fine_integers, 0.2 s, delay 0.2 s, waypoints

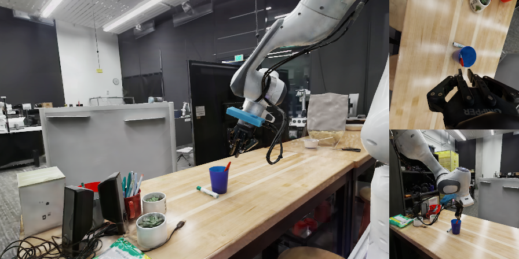R 495 -104 158, 30 24 -92, 92 20 35, 22. Camera -26 547 358, 76 -64 -12, -65 -76 -4
49461,-10438,15816,18451,23582,5870,2192

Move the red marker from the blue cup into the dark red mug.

49590,-9053,14758,19632,22987,5702,2221
